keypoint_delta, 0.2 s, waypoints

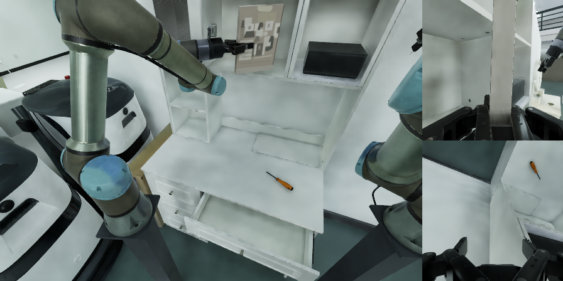R 671 200 644, 2 88 48, -100 -1 5, 88. L 145 218 848, 98 0 21, 21 -1 -98, 25. Camera 870, -3 65 76, 100 4 0

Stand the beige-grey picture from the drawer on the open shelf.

L532500545496501518507500470
